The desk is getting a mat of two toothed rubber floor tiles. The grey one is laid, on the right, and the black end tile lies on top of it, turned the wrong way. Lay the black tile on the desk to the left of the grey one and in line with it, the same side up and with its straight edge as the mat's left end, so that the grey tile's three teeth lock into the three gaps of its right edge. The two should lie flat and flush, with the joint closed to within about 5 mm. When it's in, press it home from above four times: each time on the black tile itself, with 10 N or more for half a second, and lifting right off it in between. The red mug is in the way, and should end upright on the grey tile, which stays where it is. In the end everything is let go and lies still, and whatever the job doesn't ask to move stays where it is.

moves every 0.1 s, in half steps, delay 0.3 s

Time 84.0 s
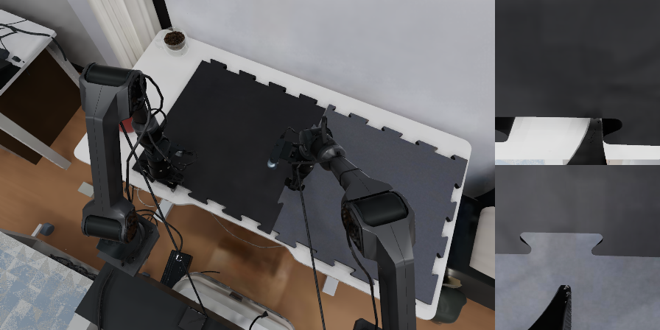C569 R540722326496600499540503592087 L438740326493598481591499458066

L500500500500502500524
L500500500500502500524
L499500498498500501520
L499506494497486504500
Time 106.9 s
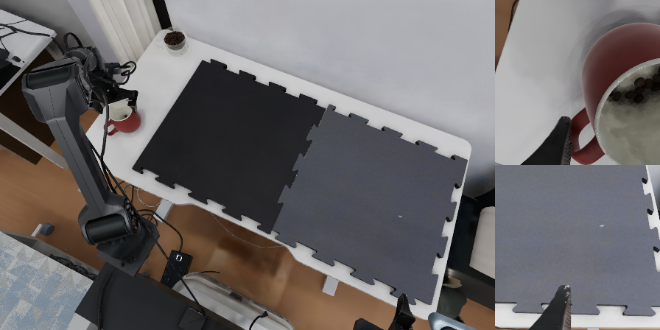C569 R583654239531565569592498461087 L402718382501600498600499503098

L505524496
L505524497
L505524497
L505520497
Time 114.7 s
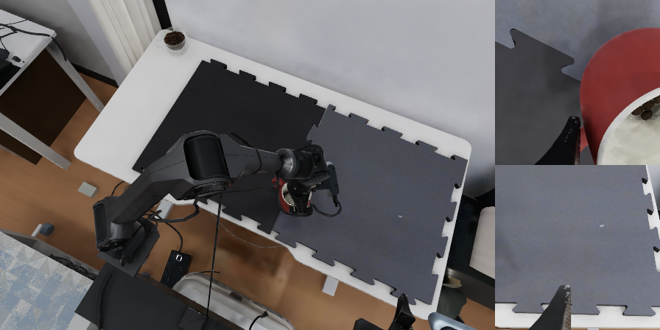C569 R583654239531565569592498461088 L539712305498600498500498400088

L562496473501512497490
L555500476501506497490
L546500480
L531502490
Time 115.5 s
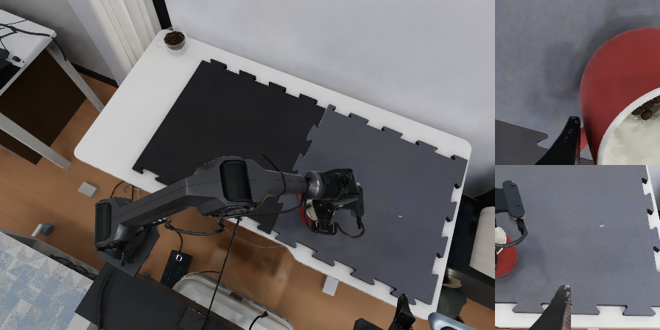C569 R583654239531565569592498461088 L552719297496600498490498401088

L516488506501500493490
L518492505501500493490
L516494506501500493490
L516496506501500493490
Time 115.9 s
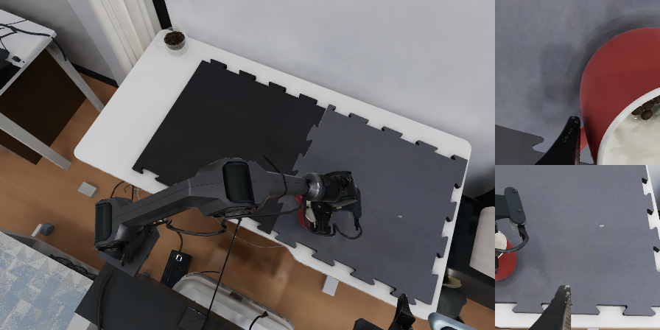C569 R583654239531565569592498461088 L551721297495600498490497401088

L518500505501500493490
L518502505501500493490
L516502506501500493490
L518500505501500493514
L518498505501500493512
L516500506501500493510
L513496505
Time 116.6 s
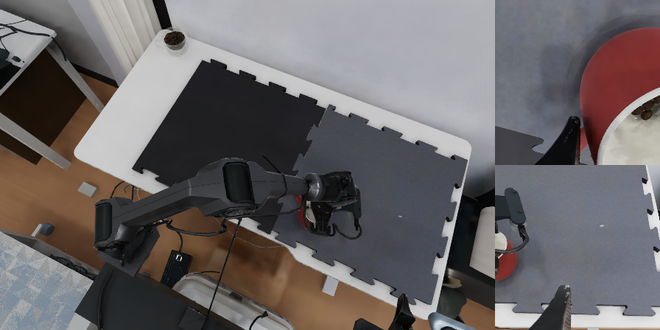C569 R583654239531565569592498461088 L551721297495600498490497401088

L509494505
L509494505
L507494506
L506496504
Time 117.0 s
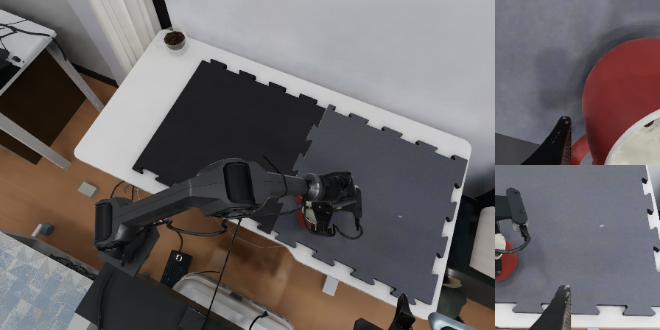C569 R583654239531565569592498461088 L552722297497600498490498401098

hold
hold
hold
hold
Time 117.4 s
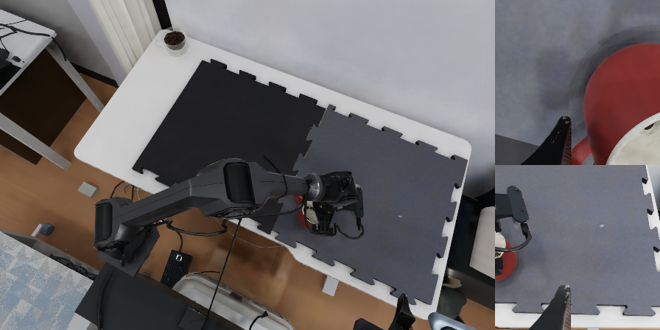C569 R583654239531565569592498461088 L553721297498600498490498401098

L499460503
L498418501
L494386501
L489368501
L457386503500498500500
L426406502499496503500
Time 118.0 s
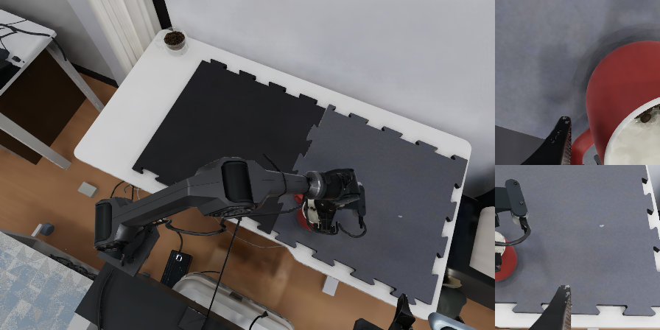C569 R583654239531565569592498461088 L554716298498600498490498401098

L407432504499494503500
L410450505499494503500
L423460506500494500500
L446472503
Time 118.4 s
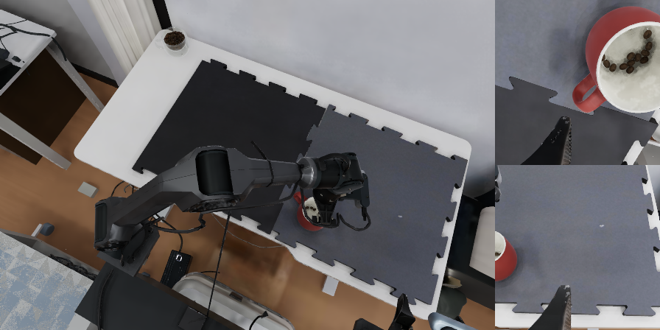C569 R583654239531565569592498461088 L547697299498600499491498400098

L454478502499494498500
L459480502
L459480502
L465482501
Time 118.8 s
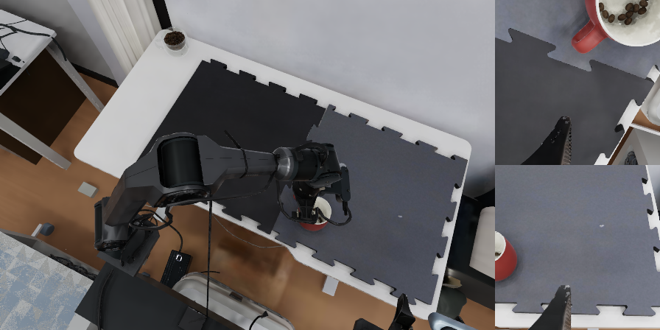C569 R583654239531565569592498461088 L535691300497600498493498400098

L471486498
L475488499500496500500
L478490500
L479490499
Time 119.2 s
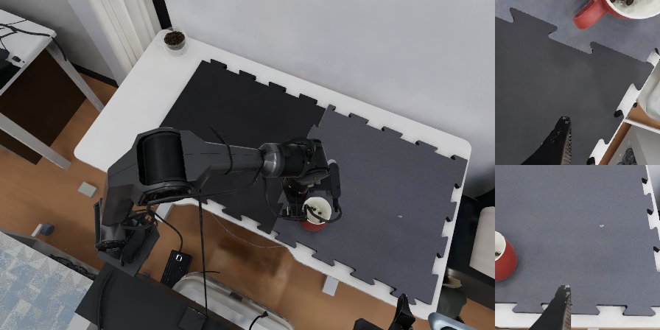C569 R583654239531565569592498461088 L529688300498600498495498400098

L478490500
L478490500
L484494499
L491496500
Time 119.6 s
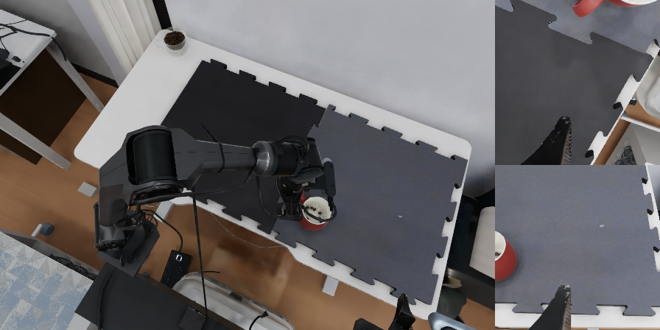C569 R583654239531565569592498461088 L527687300498600498496498400098

L493498499
L493498499
L495498498
L495498498
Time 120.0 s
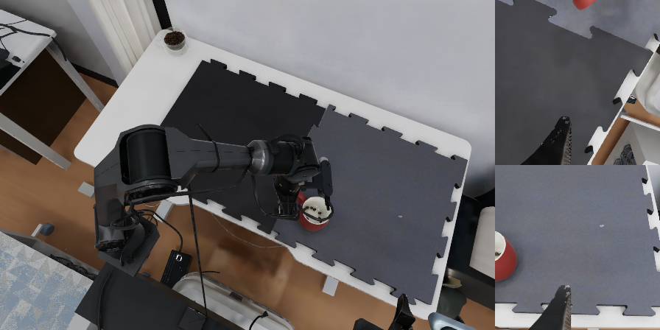C569 R583654239531565569592498461088 L525686301498600498496498400098

L496498500
hold
hold
hold
hold
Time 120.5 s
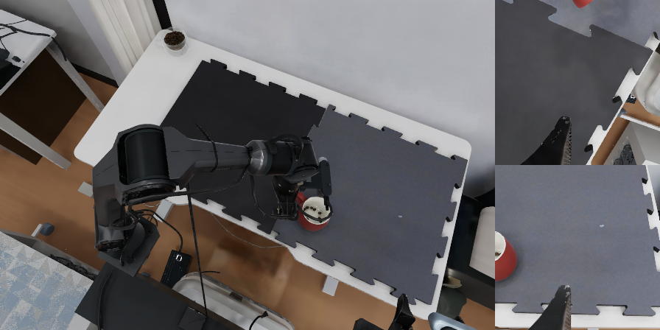C569 R583654239531565569592498461088 L525685300498600498496498400098

hold
hold
hold
hold
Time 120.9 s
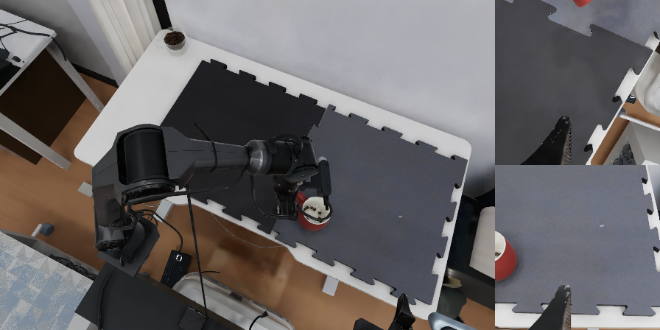C569 R583654239531565569592498461088 L524685300498600498497498400098

hold
hold
hold
hold
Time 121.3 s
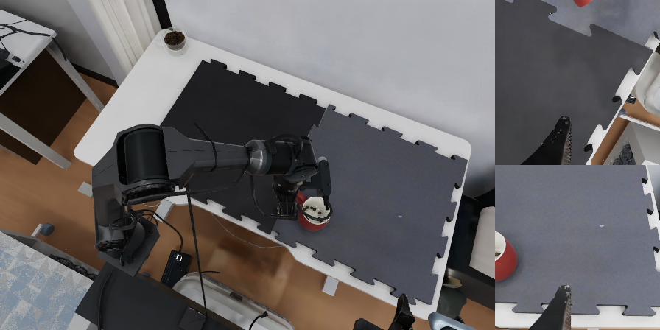C569 R583654239531565569592498461088 L524685300498600498497498400098

hold
hold
hold
hold
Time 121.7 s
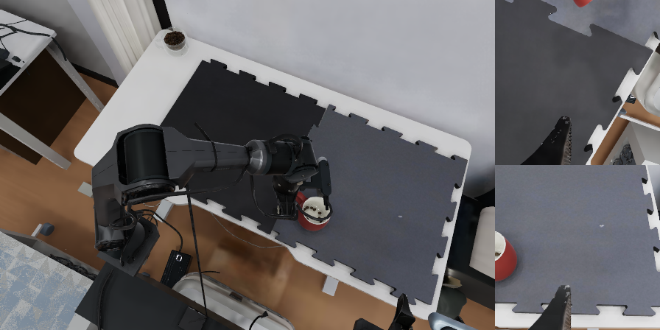C569 R583654239531565569592498461088 L524685300498600498497498400098

done
